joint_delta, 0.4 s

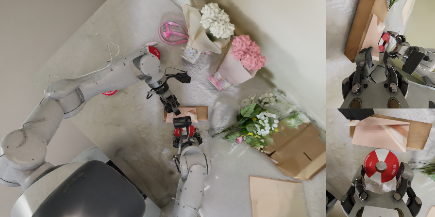R joints -75 -75 62 -104 -70 -19 73, 385 -50 60, 30 39 -87, 79 -62 -1, 94. L joints 43 -70 -48 -60 -4 2 -77, 425 43 108, -16 -78 -61, -6 -61 79, 27. Camera 276 -26 1368, 10 9 -99, 67 -74 0

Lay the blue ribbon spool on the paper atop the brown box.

R500499499500499501500476 L489509492501497498486501
